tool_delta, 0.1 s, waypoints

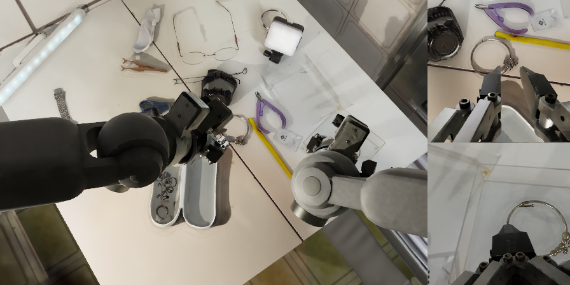R 270 823 347, 31 78 55, 86 1 -50, 3. L 46 764 335, 48 77 43, 67 -1 -74, 21. Camera 841, 2 92 38, 100 -3 0

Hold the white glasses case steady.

R497501504500500500497 L482482486501499500502
